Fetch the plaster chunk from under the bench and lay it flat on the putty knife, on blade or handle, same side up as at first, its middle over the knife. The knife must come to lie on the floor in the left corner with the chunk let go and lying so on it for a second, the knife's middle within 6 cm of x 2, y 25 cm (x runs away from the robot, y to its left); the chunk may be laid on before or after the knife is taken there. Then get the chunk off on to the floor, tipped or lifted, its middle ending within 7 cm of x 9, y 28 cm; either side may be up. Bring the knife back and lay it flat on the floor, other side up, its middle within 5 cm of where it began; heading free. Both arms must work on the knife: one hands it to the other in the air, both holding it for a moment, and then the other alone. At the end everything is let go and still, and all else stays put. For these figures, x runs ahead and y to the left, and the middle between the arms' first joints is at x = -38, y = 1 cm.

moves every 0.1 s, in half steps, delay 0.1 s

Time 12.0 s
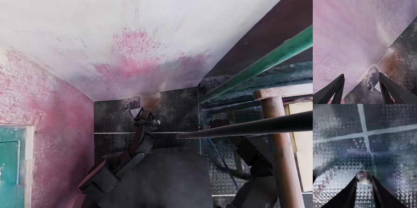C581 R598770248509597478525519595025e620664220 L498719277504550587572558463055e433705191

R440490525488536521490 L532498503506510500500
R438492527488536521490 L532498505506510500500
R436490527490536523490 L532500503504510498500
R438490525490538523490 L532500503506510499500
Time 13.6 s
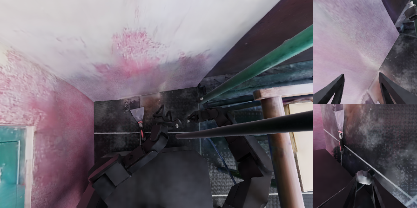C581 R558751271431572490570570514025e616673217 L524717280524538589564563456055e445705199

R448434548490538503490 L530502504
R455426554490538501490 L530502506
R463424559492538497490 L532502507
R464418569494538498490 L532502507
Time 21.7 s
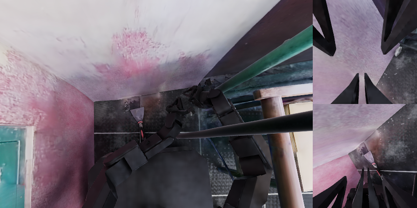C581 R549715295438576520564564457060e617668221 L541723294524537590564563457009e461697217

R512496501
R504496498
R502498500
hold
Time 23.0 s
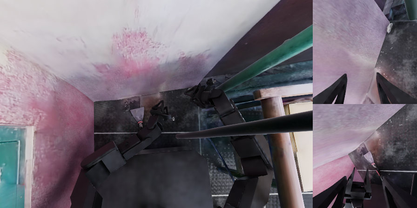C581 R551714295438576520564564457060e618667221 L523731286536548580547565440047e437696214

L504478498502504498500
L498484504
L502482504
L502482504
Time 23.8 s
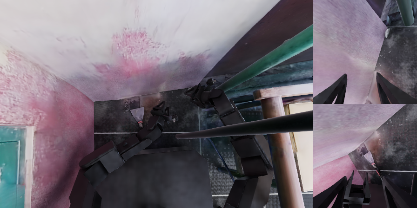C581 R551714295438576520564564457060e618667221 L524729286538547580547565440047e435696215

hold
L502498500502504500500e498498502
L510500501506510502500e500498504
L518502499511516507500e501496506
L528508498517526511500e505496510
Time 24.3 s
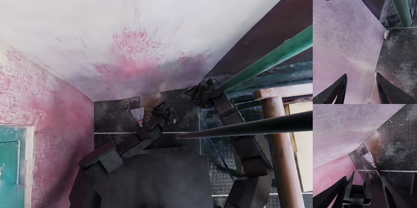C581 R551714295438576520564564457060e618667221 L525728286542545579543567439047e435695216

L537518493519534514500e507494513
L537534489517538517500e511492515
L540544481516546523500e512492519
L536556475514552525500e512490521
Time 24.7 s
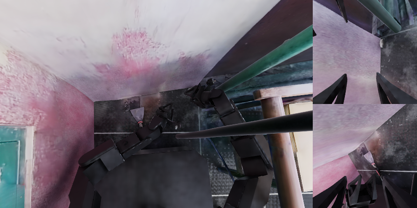C581 R551714295438576520564564457060e618667221 L534730282562538569514581443047e435693219

L531568468512554529500e514488523
L519582459507556533500e516488523
L510590451501560536500e520488524
L490598449497558540500e520486524
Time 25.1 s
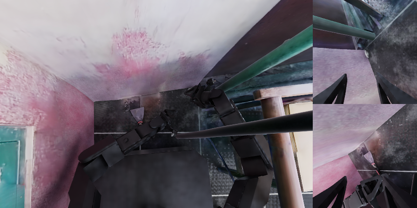C581 R551714295438576520564564457060e618667221 L539744272577550539471583453047e437691223

L468602455491554541500e520486526
L445604457486550545500e520484524
L425598462482544549500e520484524
L410586466478538548500e518484524
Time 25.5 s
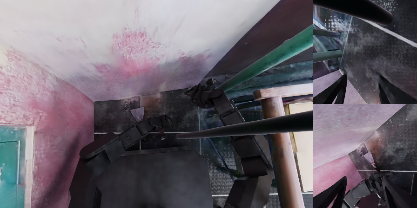C581 R551714295438576520564564457060e618667221 L528764261566575504430563466047e439688227

L404570476476530548500e518484522
L399556484476524548500e520486520
L403540490478518544500e518486520
L408528492479512540500e517486517
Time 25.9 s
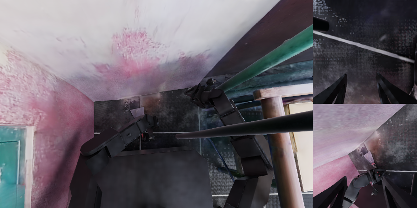C581 R551714295438576520564564457060e618667221 L509774256540590481410535474047e440685231

L416516497481508537500e517488515
L430508500483504533500e517490513
L448504500488500525500e515492511
L468502501491500517500e515494507
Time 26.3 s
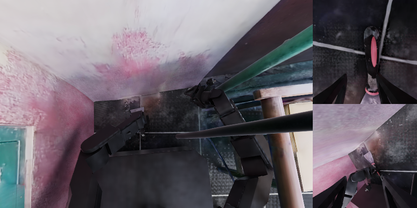C581 R551714295438576520564564457060e618667221 L490777255514593467403506477047e441683233

L482502501493500511500e514498505
L496502502498498506500e512500503
L504502500
L506500500
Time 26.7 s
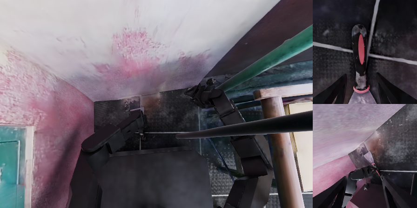C581 R551714295438576520564564457060e618667221 L487777255510593464403501477047e442682234

L506500499
L506500499
L508502499
L508500499
L504500500
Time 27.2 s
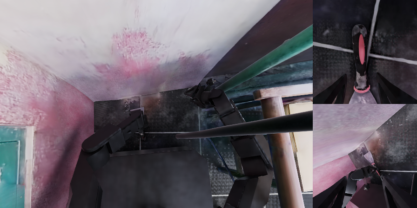C581 R551714295438576520564564457060e618667221 L488777255510593464403501477047e443682234

hold
L496502500
hold
hold
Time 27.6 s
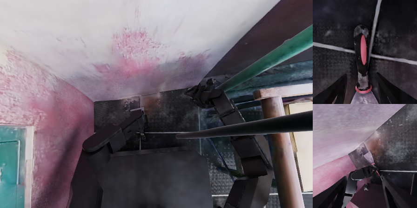C581 R551714295438576520564564457060e618667221 L488777255509593464403501477047e444682234

hold
L498512500
L500518500500498500500
L500520496
L504518494
L505520490498496500500
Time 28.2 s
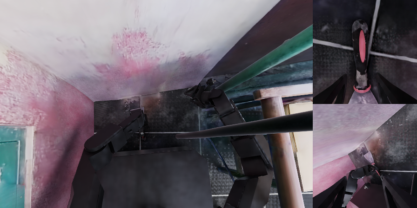C581 R551714295438576520564564457060e618667221 L488779256509593465403500477047e446682234

L505522488
L505520486
L505514488
L505508490
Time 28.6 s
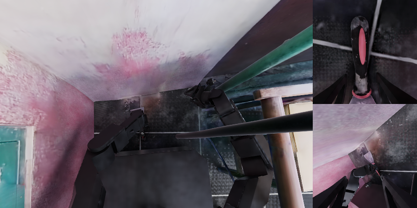C581 R551714295438576520564564457060e618667221 L487782256508593465403499476047e448683234

L507506491
L509504491
L509504491
L509504489
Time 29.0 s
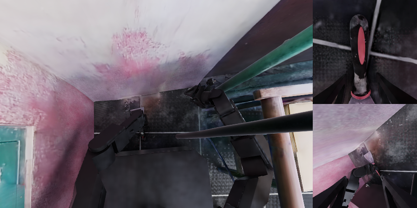C581 R551714295438576520564564457060e618667221 L487783256508593465403499476047e449683234

L507502491
L504500496
L504498500
hold
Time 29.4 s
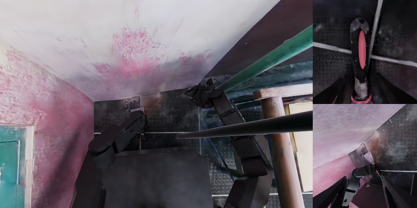C581 R551714295438576520564564457060e618667221 L488783255509593464403499475047e449684233

L502498502500500498460
L500500500500500498460
L498500500500500500467
L498500500500500500479
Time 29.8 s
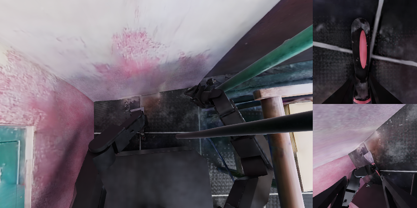C581 R551714295438576520564564457060e618667221 L488783255509593464403500475022e449684233

L498500500500500500479
L498500500500500500479
R477502486505484492500 L512478505500496496490
R454504472509466485500 L525456508500492494490
R439504465515456483500 L537446519501484484490
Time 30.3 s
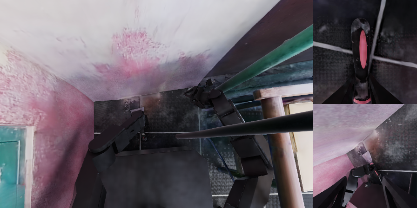C581 R548716292441579515571560464060e617666222 L491780254511592463404501472022e447684233

R436496473519456490500 L528448530500476480490
R444506473518460498500 L512454543502466480490
R448512476520462502500 L508456545502462478490
R460520479521466510500 L511458539500460474490
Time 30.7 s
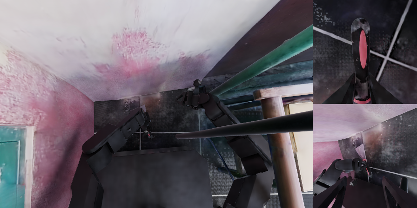C581 R539716288440580510580560495060e616665225 L496771260533589468414514452022e440684231

R463526481521466518500 L511462533498460476490
R479544482518470520500 L514464525496460476490
R485554485516472519500 L516462529498460474490
R485548489515476517500 L513460533500460474490
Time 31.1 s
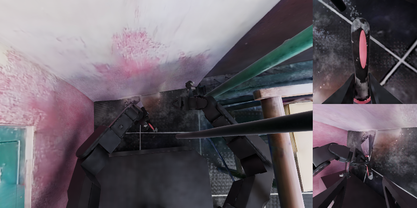C581 R533719285427568507567569527060e616667223 L500764266556581479435527429022e434687226

R479542492513480517500 L511460533498460476490
R479532492507486513500 L511460531498460476490
R483530493501492508500 L513458535500460474490
R483520493502494504500 L517458534498460474490
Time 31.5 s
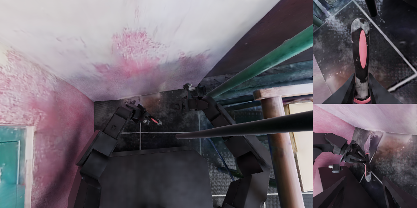C581 R532723285420560503556573540060e614670223 L502757273572570497463534413022e432693218

R483516493 L517458532498460474490
R481510490 L523454532500460472490
R481508490 L534450531500462472490
R481508490 L536450531500464472490
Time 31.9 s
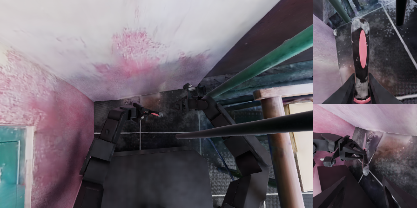C581 R532724285420560503556572540060e613671223 L503750279580558518496535406022e435699208

R487508491 L531448533500464472490
R494504496 L538448525502470480490
L549444518501478484490
L559440511503490486490
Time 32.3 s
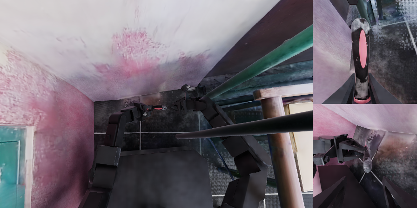C581 R530725284420560502555573540060e612672223 L508743284580549535520532408022e444704200

L559442509505498492490
L542456505e518500503
L532466505e506498504
L514484501
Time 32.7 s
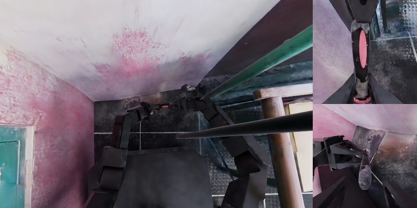C581 R530725284420560502555573540060e612672223 L517736284581545537523532408022e451705199

L508490501
L504490502
L506492502
L506490502
L504492502
L502494502
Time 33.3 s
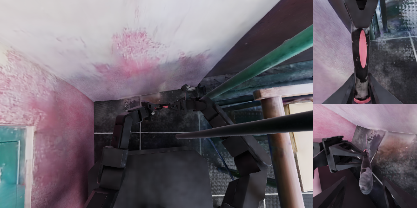C581 R530725284420560502555573540060e612672223 L517735284581545537523533408022e451705199

L502496500
L502496500
hold
hold
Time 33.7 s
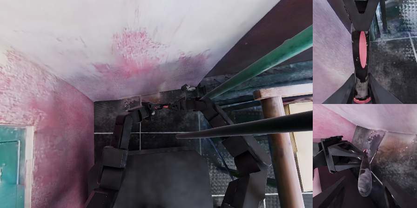C581 R530725284420560502555573540060e612672223 L518735284582545537523533408022e451705199

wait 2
L518488499
L534476497500498502490
L534474497
L526478498502500494490
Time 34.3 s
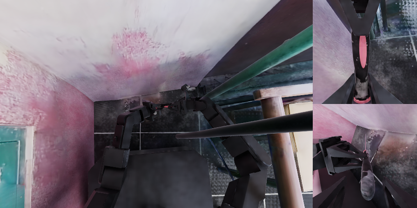C581 R530725284420560502555573540060e612672223 L522731284581546537522534409022e453705199

hold
L496508498
L496508498
L496508498
L496508498
L496506498
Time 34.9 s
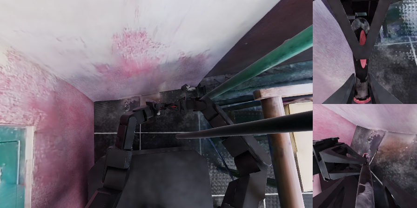C581 R530725284420560502555573540060e612672223 L523730284581545537522534409022e455705199

L498504498
hold
R500500500500500500460
R500500500500500500460
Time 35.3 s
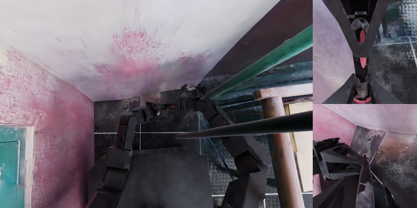C581 R530725284420560502555573540046e612672223 L523731284581545537523534409022e455705199

R500500500500500500460
R500500500500500500474
R498500500500500500481
R498498500500500500481
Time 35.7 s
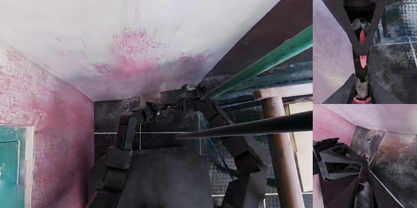C581 R530725284420560502556573540020e612672223 L523731284581545537523534409022e455705199

R498500500500500500481
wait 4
L500500500500500500535
L500500500500500500535
L500500500500500500530
L500500500500500500509
hold
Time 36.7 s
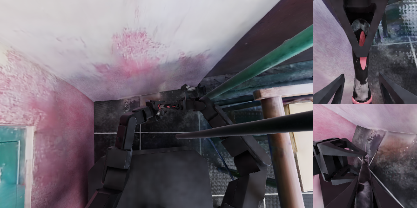C581 R530725284420560502555573540020e612672223 L523731284581545537523534409055e455705199

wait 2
L487490493
L473480486
L459470487
L453468490
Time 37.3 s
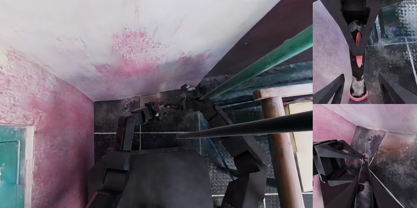C581 R530725284420560502555573540020e612672223 L520729281582545535522532408055e454706197

L458470493e463502487
L466474493e463502491
L468490493503500506500
L485490493
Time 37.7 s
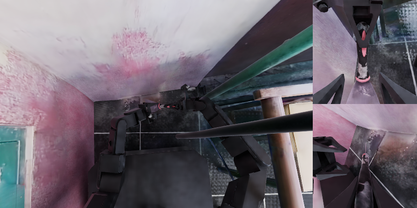C581 R530725284420560502555573540020e612672223 L513725280581546537523533408055e450707194

L496488496
L498490500e490498501
L500492502e490498503
L494500501
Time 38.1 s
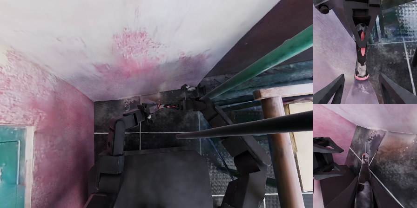C581 R530725284420560502555573540020e612672223 L513724279582544537524532408055e449707194

hold
hold
hold
hold
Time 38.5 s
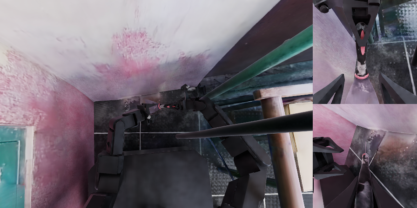C581 R530725284420560502555573540020e612672223 L513724279581545537524533408055e448707194

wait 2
R502500500e500500500
R504502500504498496490e502500498
R510508501509498493490e504498496
R514510501513496491490e506498495
R520514498515494485490e509496493
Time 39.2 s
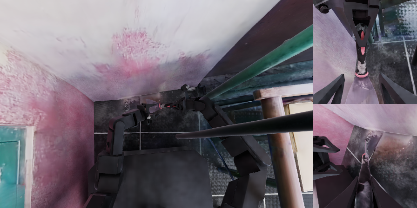C581 R531727284423564504558567546020e612672223 L512724279581545537523533409055e448707194

R526516500519494484490e511494491
R532516499524490480490e515494489
R536516499524488478490e515494487
R536514501526488478490e515494485
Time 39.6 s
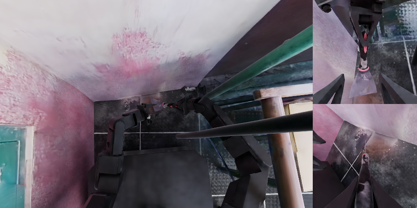C581 R536731285433573511563549560020e614671222 L512724279581545537523533409055e447707194

R538512503530486476490e517492485
R542512503530484474490e517490485
R544510502530482472490e519490484
R544508504532482473490e517490483
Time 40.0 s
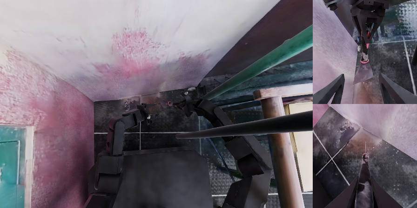C581 R544735287447582522562520576020e616670220 L512724279581545537523533409055e447707194

R544506504532480473490e519490484
R546506502531476470490e517490483
R546502504529476470490e517490485
R546500504529478470490e517488485
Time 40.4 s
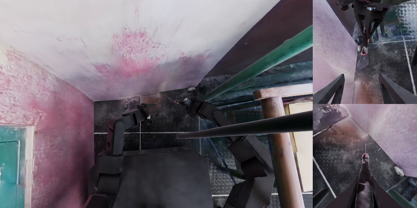C581 R552737289461586534549487586020e618669218 L512724279581545537523533409055e447707194

R546498504527476470490e517488483
R544498500522474472490e517488483
R544496504522476472490e515490485
R544494504522478472490e517488485
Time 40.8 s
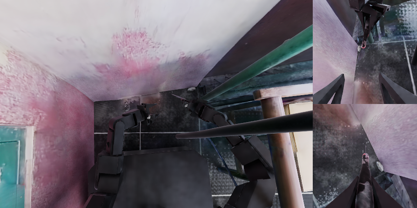C581 R561738290473585545526462589020e621667215 L512724279581545537523533409055e447707194

R542492501520478474490e515488485
R540492499516480473490e515488487
R538492501514482475490e513490489
R534490503514482477490e511490489
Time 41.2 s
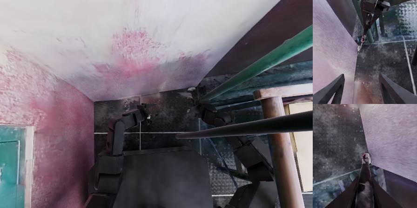C581 R568737292483583553503447585020e623666214 L512724279581545537523533409055e447707194

R530490502512486481490e511492489
R528492500507490483490e511492491
R524492500507492487490e509492493
R518492499505494490490e509492493
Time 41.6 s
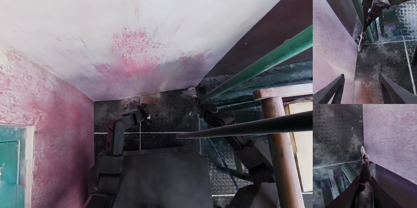C581 R572737292488582557489442581020e624665213 L512724279581545537523533409055e447707194

R516494497502496494490e507494493
R510494499e506496495
R510496497
R508496497
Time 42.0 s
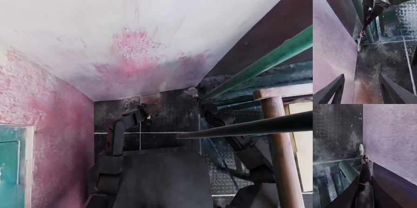C581 R573736293488581558486441580020e624665212 L512724279581545537523533409055e447707194

R508498497
R508496499
R508496499
R506496499
R504498498
hold
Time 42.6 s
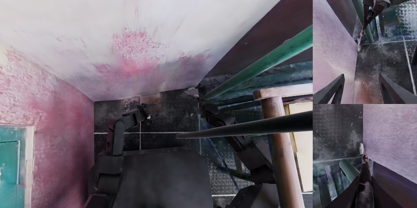C581 R574736292489581558485441579020e625664212 L512724279581545537523533409055e447707194

hold
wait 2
R500506504 L497532512490494499500
R499514510 L496566524480490498500
R499522512 L496594530470486498500
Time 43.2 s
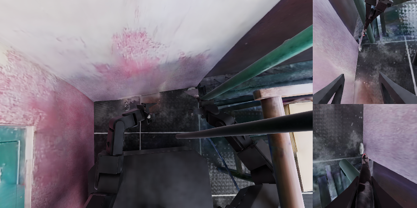C581 R574736292489581558485441579020e625665212 L511728281580547538526530408055e448706195

R497528514 L494600530468484497500
R485530513 L502594528468486497500
R477528514 L508590527468488495500e504480554
R480522518 L508580525472488496500e500478554
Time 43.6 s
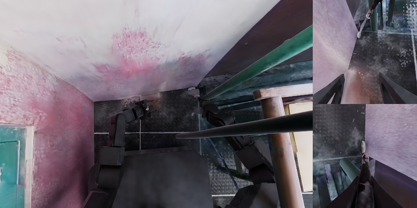C581 R576741293490581557485442580020e623666213 L509745289576552539538513408055e448704202

R484520523 L501578514474492500500
R484512519 L504562502478494500500
R483506513 L504550498482496501500
R483502511 L508526499490498497500
